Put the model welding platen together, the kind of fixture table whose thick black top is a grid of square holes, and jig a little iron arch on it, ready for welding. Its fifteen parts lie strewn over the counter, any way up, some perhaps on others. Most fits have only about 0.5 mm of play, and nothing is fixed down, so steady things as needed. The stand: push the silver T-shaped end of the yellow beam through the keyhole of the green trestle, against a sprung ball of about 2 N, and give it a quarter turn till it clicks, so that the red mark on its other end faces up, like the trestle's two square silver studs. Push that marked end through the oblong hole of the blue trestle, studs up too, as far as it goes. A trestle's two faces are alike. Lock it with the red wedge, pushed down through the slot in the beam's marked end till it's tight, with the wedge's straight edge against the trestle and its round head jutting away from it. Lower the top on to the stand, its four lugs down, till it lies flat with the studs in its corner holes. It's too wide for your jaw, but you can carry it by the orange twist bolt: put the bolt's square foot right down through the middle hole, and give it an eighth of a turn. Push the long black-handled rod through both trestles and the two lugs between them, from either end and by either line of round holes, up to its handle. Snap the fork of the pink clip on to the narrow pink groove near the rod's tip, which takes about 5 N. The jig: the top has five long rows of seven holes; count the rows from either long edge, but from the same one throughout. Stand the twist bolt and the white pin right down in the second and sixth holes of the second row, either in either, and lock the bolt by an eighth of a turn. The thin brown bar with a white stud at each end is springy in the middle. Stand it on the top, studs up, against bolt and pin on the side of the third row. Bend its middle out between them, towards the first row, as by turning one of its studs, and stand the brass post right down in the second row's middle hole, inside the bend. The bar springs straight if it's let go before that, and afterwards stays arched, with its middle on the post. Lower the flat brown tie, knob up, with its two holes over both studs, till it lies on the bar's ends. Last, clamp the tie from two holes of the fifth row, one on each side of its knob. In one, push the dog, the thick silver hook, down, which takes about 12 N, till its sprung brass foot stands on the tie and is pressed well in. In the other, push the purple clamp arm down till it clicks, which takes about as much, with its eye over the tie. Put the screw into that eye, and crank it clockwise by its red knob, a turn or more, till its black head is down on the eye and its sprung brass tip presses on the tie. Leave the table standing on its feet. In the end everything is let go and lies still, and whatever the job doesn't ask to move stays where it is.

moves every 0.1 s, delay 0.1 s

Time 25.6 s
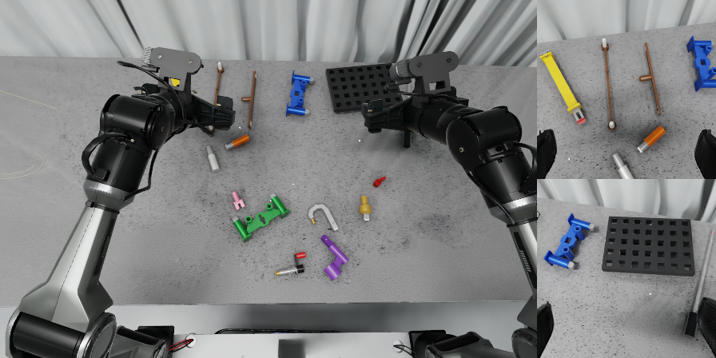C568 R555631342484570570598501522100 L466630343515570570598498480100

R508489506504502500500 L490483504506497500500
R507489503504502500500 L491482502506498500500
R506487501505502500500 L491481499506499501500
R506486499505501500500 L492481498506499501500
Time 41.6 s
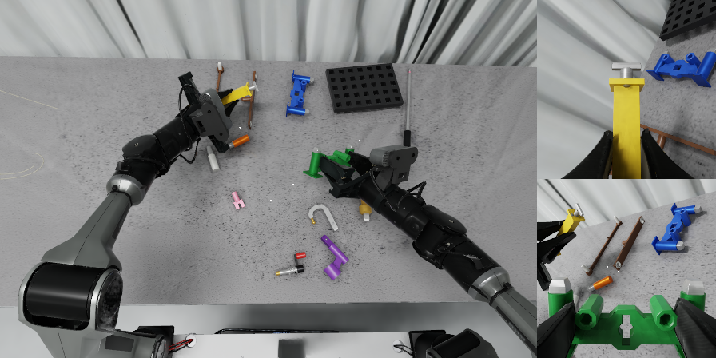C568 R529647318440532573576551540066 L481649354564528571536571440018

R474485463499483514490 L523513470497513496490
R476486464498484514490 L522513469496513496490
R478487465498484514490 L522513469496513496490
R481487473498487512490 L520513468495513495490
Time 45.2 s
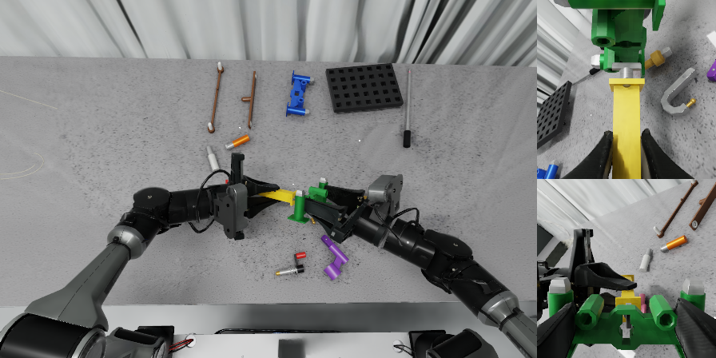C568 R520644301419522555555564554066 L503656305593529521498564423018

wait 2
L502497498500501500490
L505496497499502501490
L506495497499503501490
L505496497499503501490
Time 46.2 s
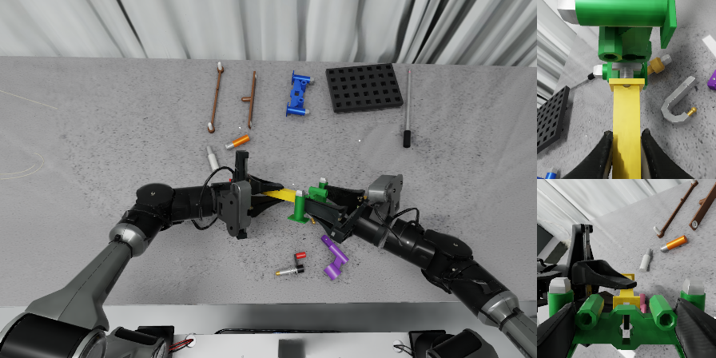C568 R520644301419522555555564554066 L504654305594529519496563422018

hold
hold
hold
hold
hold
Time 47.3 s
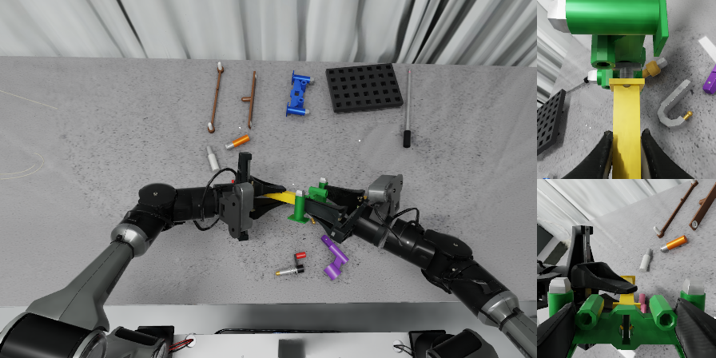C568 R520644301419522555555564554066 L506654304594530517494562422018

L503497500
L502497500
L501498500
hold
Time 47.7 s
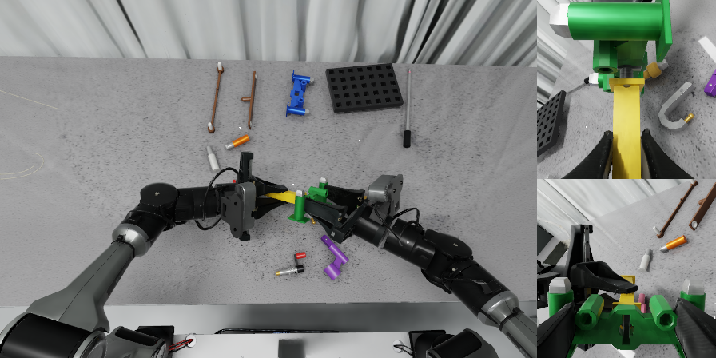C568 R520644301419522555555564554066 L506654304594530517494562422018

hold
hold
L502498499
L504497498
L505497498
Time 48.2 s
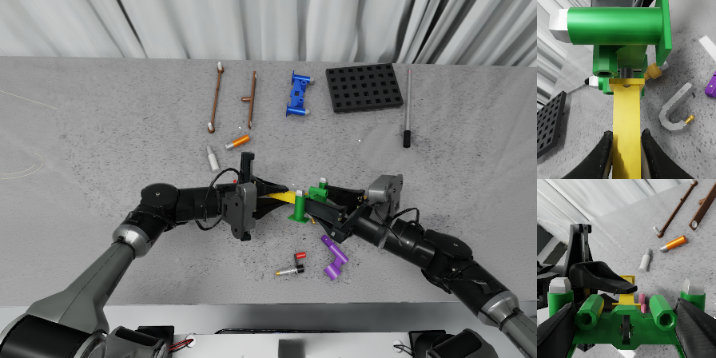C568 R520644301419522555555564554066 L507653303594530518494563423018

L506497497
L506497497
L506497497
L505496496500501500490
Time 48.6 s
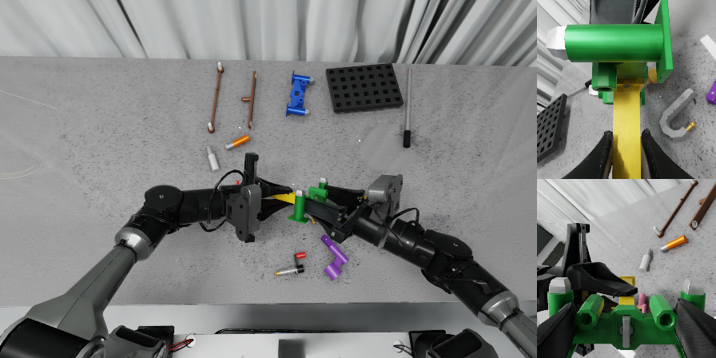C568 R520644301419522555555564554066 L509653303593530518495563423018

L506495494
L506495495
L505496495
L505496495500503498490
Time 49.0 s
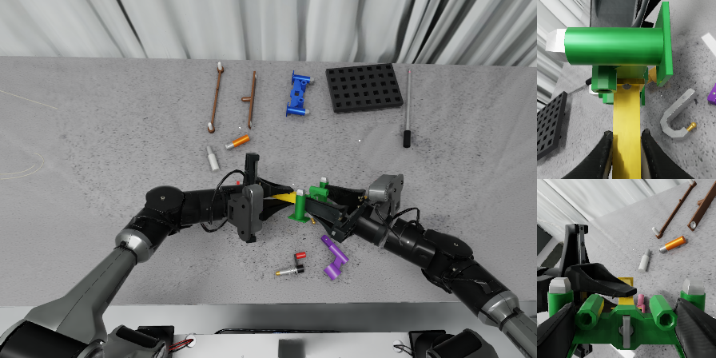C568 R520644301420522555555564554066 L509653303593531519495563422018

L505496494501503498490
L505495494501503499490
L505495494501503499490
L505496494500503498490
L500500500500500500490
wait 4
R500500500501499500490 L501499499
R500500499505498498490 L502499499
R499499498509496497490 L502499499
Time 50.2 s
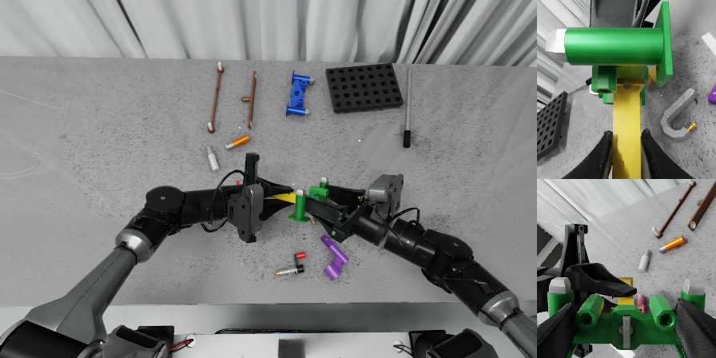C568 R520644301420522555555563555066 L509653303593531519495563422018

R498499498514493495490 L502499499
R497499497517491493490
R497499497520491493490
R497500497521490492490
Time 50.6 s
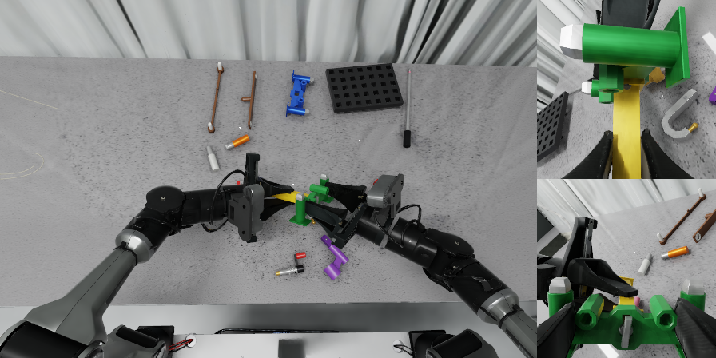C568 R520643301417519552555548569066 L509652303593531520495563423018

R497500497521490492490
R498501497520490491490
R498501497521490491490
R498501497521490491490
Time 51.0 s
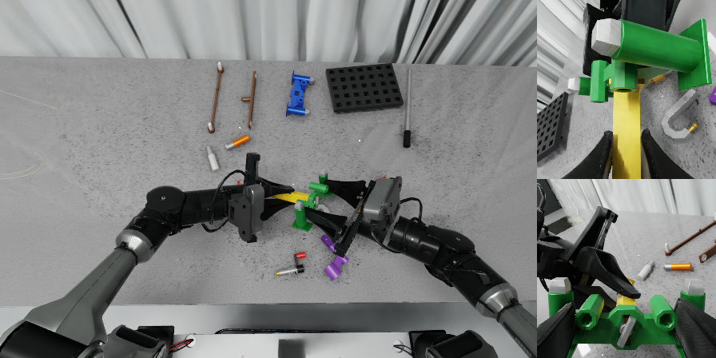C568 R519643300413516547550525583066 L509652303593531519495563423018

R497501498521491492490
R497501498520491492490
R498502498520491492490
R498502498520490492490
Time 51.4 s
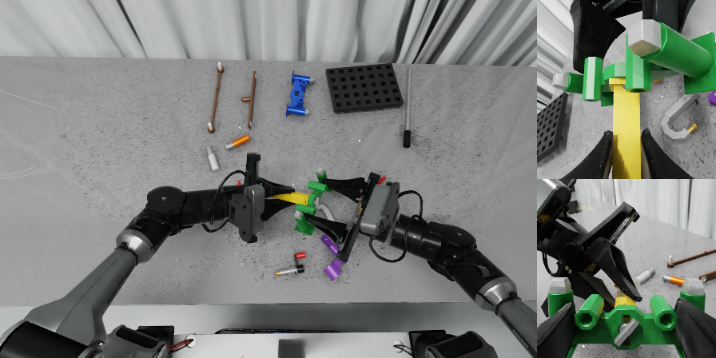C568 R519643299410515541542500591066 L509652303593531519495563423018

R498502498521490492490
R498502498520491492490
R498503498520491492490
R498503499519491492490
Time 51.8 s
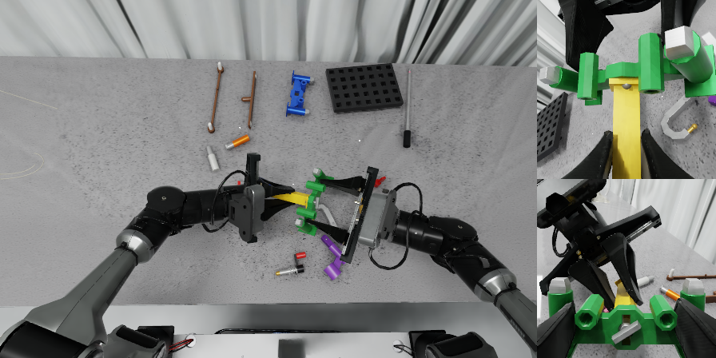C568 R518643298407515534530474592066 L509652303593531519495563422018

R498503499519491492490
R499503499519492492490
R499503500519492493490
R500503500519492493490
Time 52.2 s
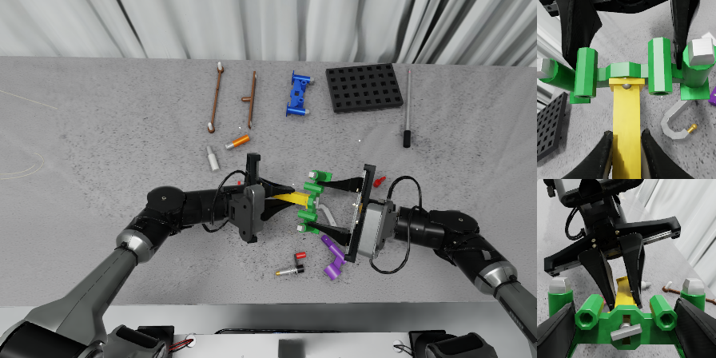C568 R518643297405518527515450585066 L509652303593531519495563422018

R500503500518492494490
R500503500516493494490
R499503501511496496490
R499503502507498498490
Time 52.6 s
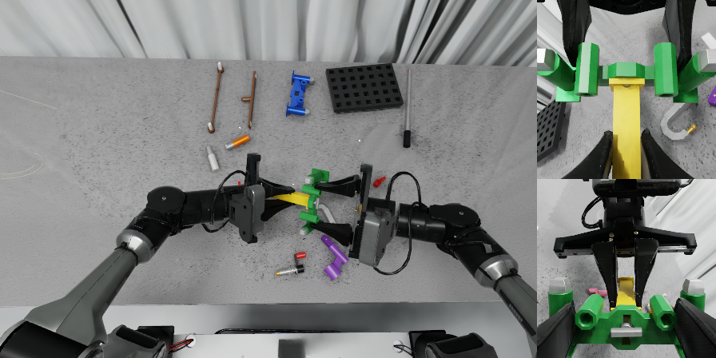C568 R518644295405521521502433574066 L510652303593531519495563422018

R500502503
R500502504
R500502504497501501490
R500502504497501501490
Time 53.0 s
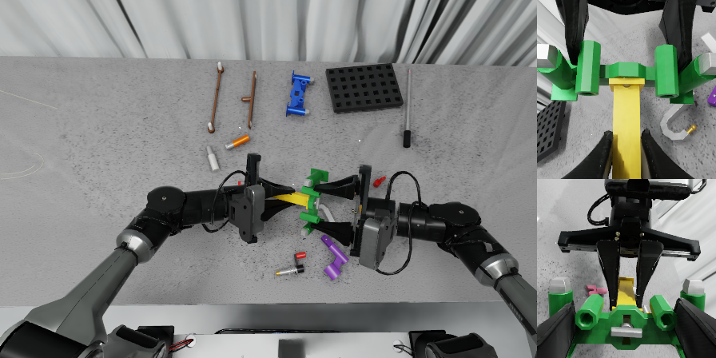C568 R518644295405522521499429571066 L510652303593531519495563422018

R500502504497502501490
R500501504497502501490
R500502504497502501490
R500502503497502501490
R500501503498502501490
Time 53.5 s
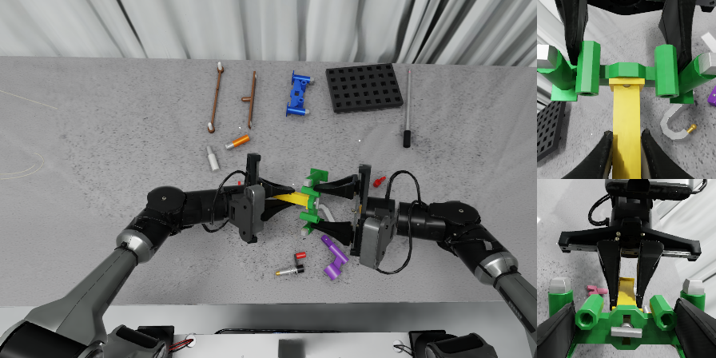C568 R518644296404521520499430571066 L509652303593531519495563422018

R500501502
R500501502
hold
hold
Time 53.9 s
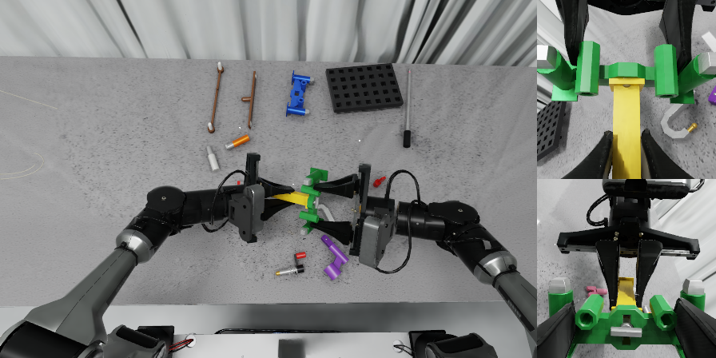C568 R518644296404521520500430572066 L509652303593531520495563422018

hold
R501500499501500499490
R501500498502499499490
R501500498502499499514
R500500498502499499508
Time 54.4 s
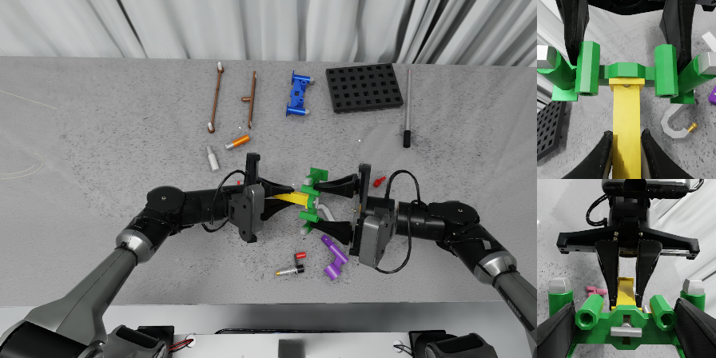C568 R518644296404521521500431572066 L509652303593531520495563422018

R500500498502499499505
hold
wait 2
R510498497502502497500
R519496496502505496500
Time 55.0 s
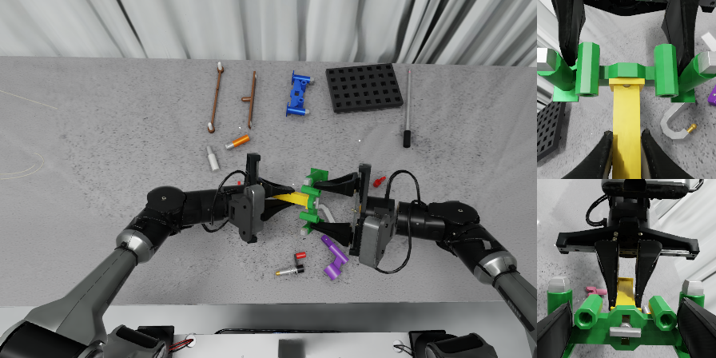C568 R518644295404521520500430571072 L510652302593531519495563422018

R528492494502509495500
R535489496501513496500 L496502505
R537484496502517498500 L495503507500497501490
R537480497502520500500 L495503507500497501490
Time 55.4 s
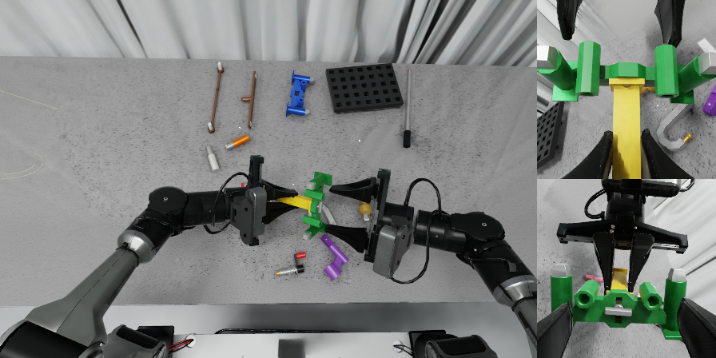C568 R527639293408524531504426568072 L511652301594530516494563422018

R532479505502521503500 L495503506500497501490
R529478516500523505500 L496503505
R523481531498522506500 L497503504
R518481543496521507500 L498502503
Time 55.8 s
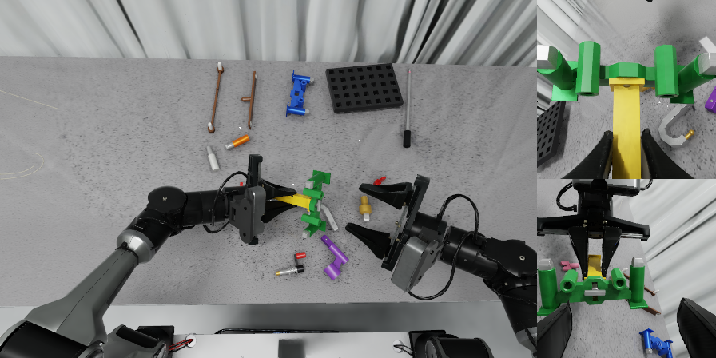C568 R535631293414520548518424563072 L510652302594530518495563422018

R515481547496519507500 L499502501
R512482550495518508500
R511485552493518508500
R511485553493518508500
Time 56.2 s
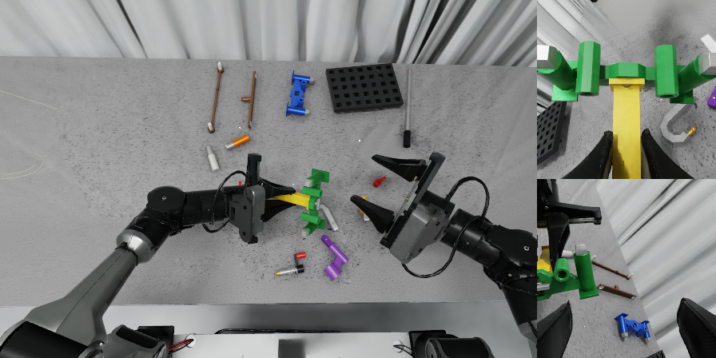C568 R537625306422515560533428561072 L510652302593530519495563423018

R511486554493519508500
R511486554493519509500
R511488550494518508500
R511488549493518509500
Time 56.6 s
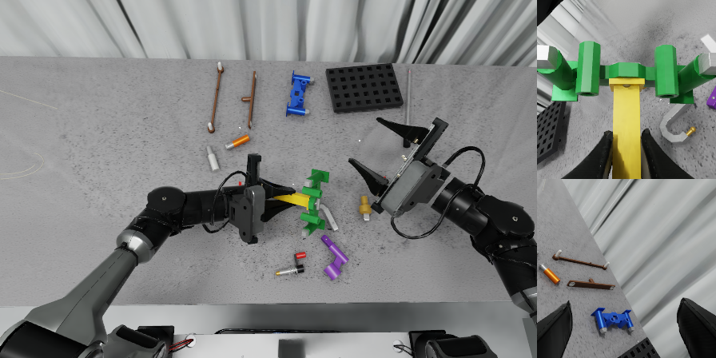C568 R538621321431513571549436559072 L510652302593530519495563422018

R510489549493518509500
R509490541494516508500
R508491542494517508500
R507491543494518508500
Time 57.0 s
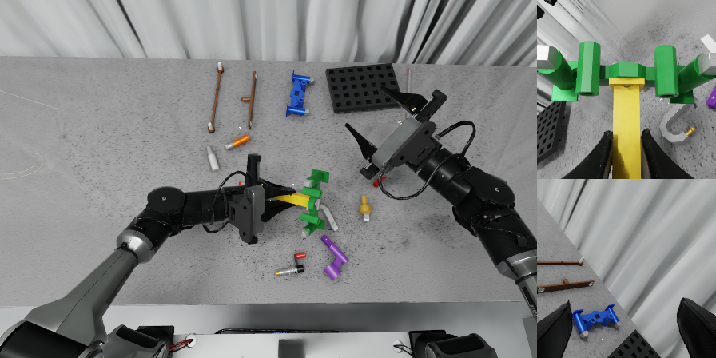C568 R538620335441514580563446556072 L510652302593530519495563422018

R507491533495515506500
R506493533495516507500
R504494535494517508500
R502496538493519508500
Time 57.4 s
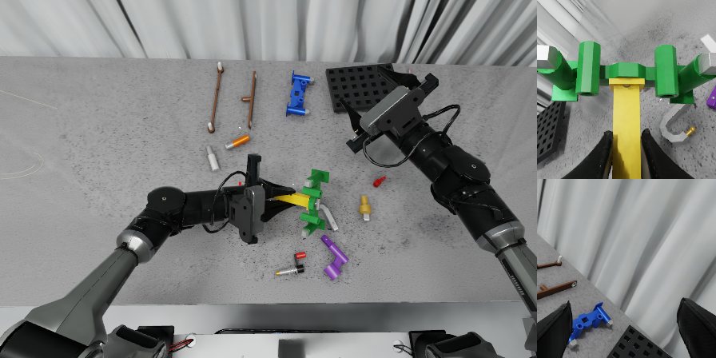C568 R538622348453517587577460549072 L510652302593530519495563422018

R501498537492519508500
R500500532492519508500
R498501527492519508500
R496502522492519508500
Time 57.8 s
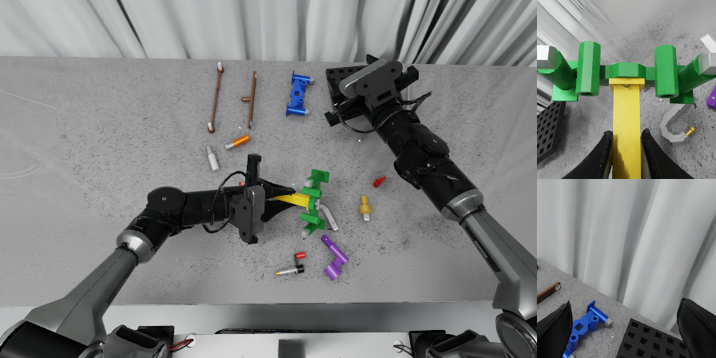C568 R535630360469527591590476537072 L510652302593530519495563422018

R494502519493518507500
R493503514493518506500
R492503511493517505500
R492504506494517504500
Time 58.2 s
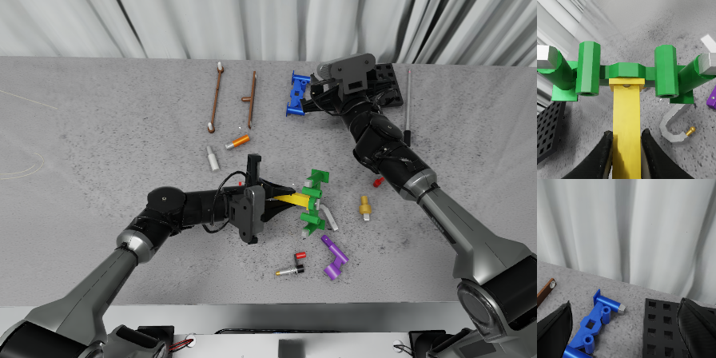C568 R528642366484541590597492521072 L510652302593530519495563422018

R491504503494517503500
R499491501499512501500
R499489498500511500500
R498489496500512500500
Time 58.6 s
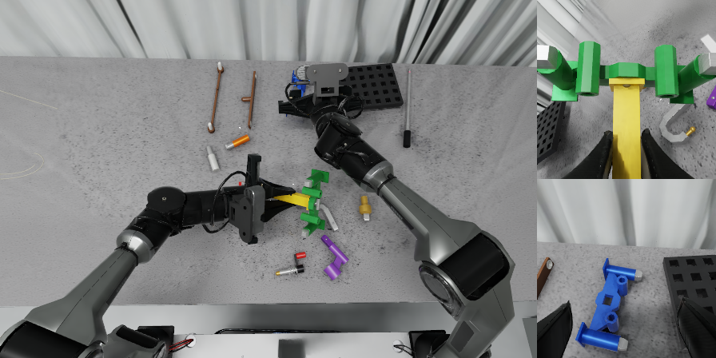C568 R522655365495554584600500506072 L510652302593530519495563422018

R499484497501511499500
R499488495500511498500
R498489494500510498500
R500488495501510497500
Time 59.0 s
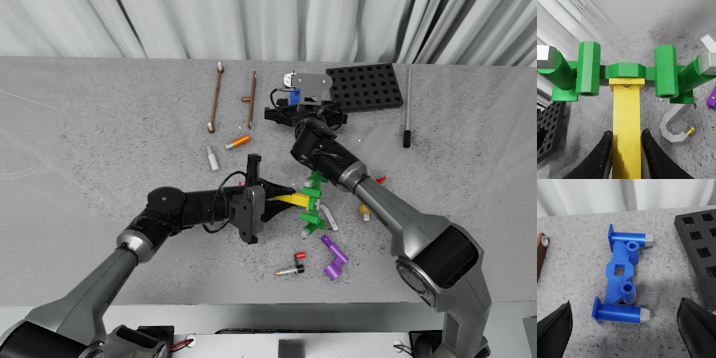C568 R516665362503564577600503494072 L510652302593530519495563422018

R504486497504508497500
R508482500506506496500
R511477504508505496500
R512474506509503495500 L500497501
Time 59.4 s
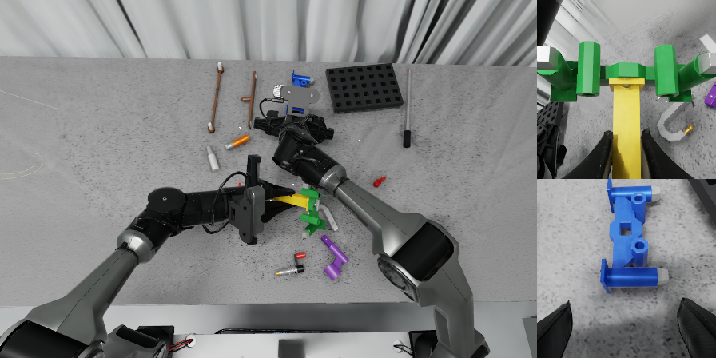C568 R513673358507570572599504486072 L510654302593531519495562422018

R512473506509503494500 L501495501
R511473506509502494500 L501494500
R511471506509501493500 L501493500
R511473506509500493500 L502493500
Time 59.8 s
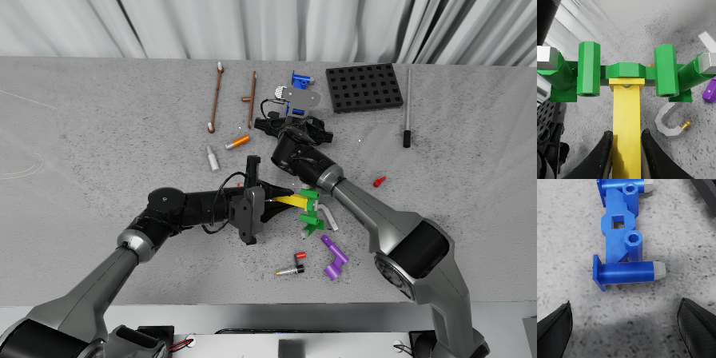C568 R514674358509570571598506482072 L509654302593533519494562422018

R510475506509499493500 L502493500
R510478506509499493500 L502493500
R510480506509499492500 L502494500
R510480505509498492500 L501494500
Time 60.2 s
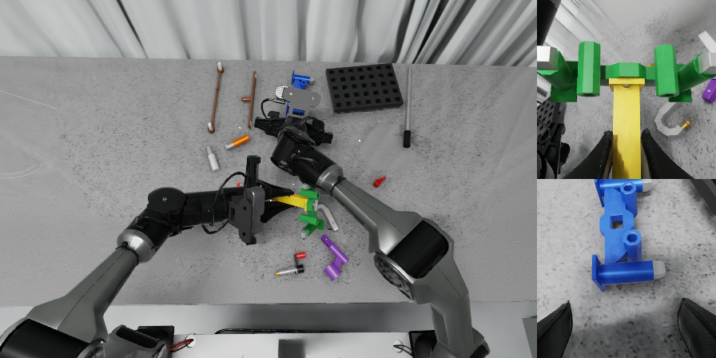C568 R514675358509570571598507481072 L509654302593533519494562422018

R510479506509498491500 L501494500
R510478506509497491500 L502494500
R510477506509497491500 L502494501
R510477506509497491500 L501494501
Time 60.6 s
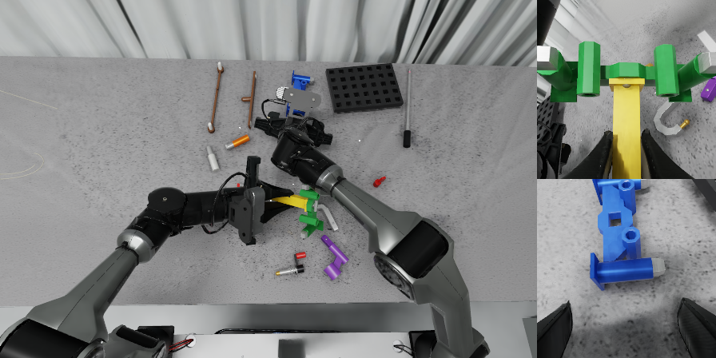C568 R514675358509570570598508480072 L509655302593533518493562422018

R510477506509497491500 L501494501
R509478506509498491500 L501494501
R507480506508498493500 L500495502
R506485505506499494500 L499497502
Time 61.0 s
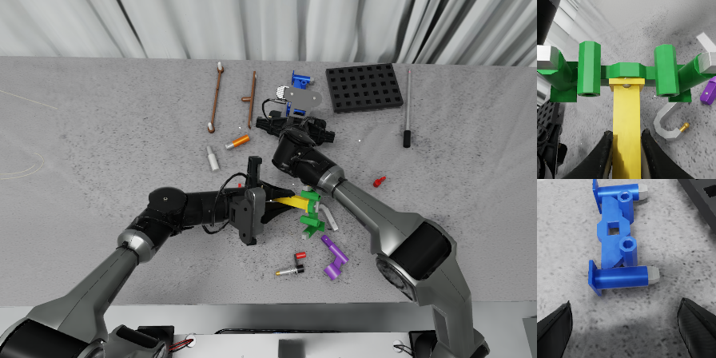C568 R515672359510567574598504483072 L510654302593532517493562422018

R505491504504499495500 L499498502
R505495503502500497500
R505498502
R504500501
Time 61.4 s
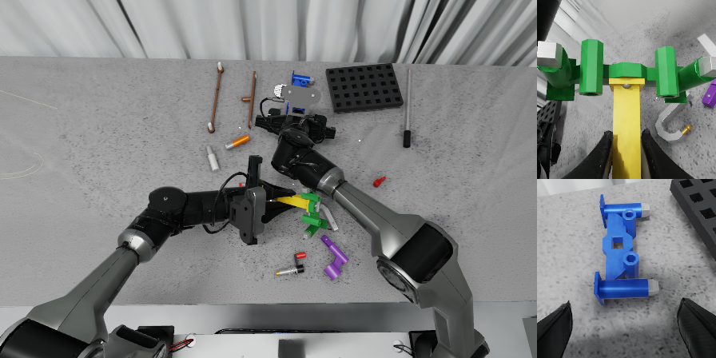C568 R515670360511564576599502484072 L510653302593532517494562422018

R504500501
R503500501
R502500501
hold
R501507508
R501512513
R500513513
R499516515
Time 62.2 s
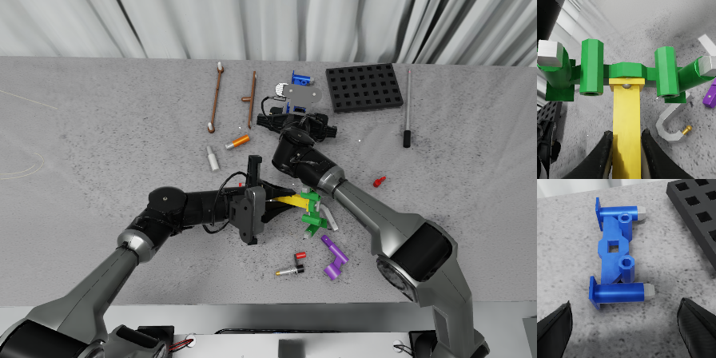C568 R517670361513564576599501483072 L510653302593532518494562422018

R497516514
R495516514
R495515511
R494514509
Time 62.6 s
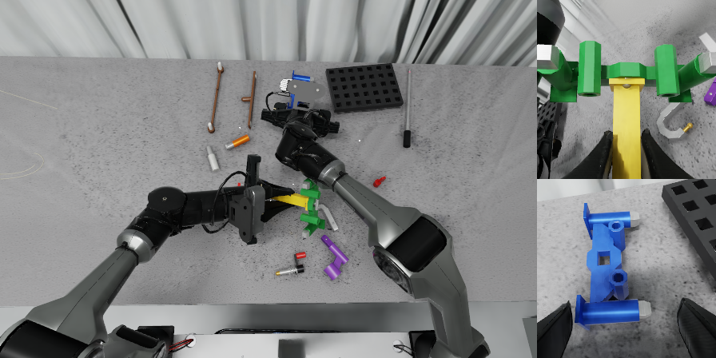C568 R519673366514564576598501482072 L509653302593532519495562422018

R493514507 L502500498
R491514507500497500500 L502499498
R490512505500497500500 L501499498
R489511504500497500500 L501500499
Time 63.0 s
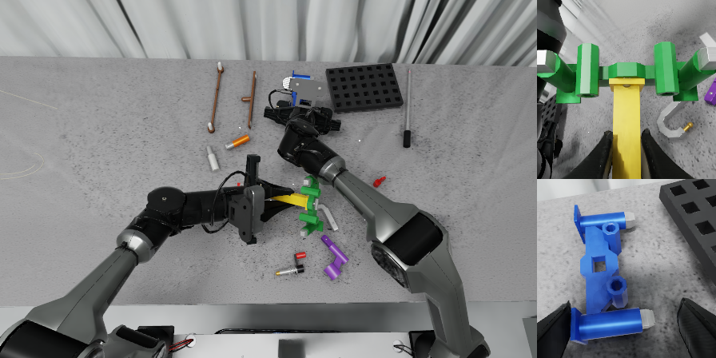C568 R520675368514564576598501481072 L509654302593532519495562421018

R488510503500496500500
R488508502500496501500
R488507501500496501500
R488506500500497501500
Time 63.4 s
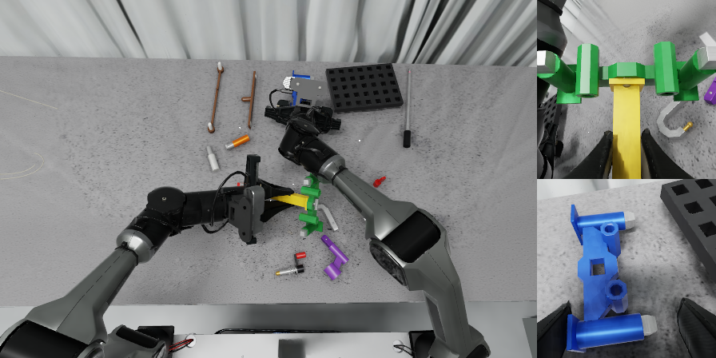C568 R520676369514564576598500481072 L509654302593532519495562422018

R488507499
R488506499
R488506499
R489506499
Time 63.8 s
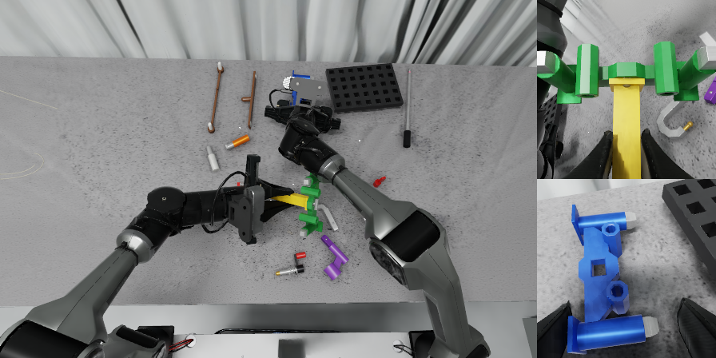C568 R520676370514563576598501482072 L509654303593532519495562422018

R490505498
R492505497 L502498499
R493503497 L502498498
R494502497 L502497499
